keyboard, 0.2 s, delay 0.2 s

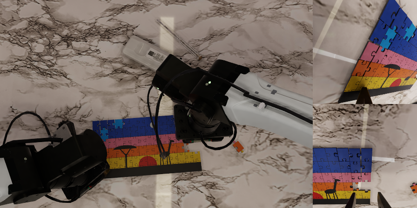R 96 814 213, -2 100 -2, 100 3 8, 29. L -88 843 148, 44 88 19, 72 -47 51, 0. Camera 859, 2 95 32, 100 -2 0

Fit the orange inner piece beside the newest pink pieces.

R> d21 r5 w6 q6 x1 L> a1
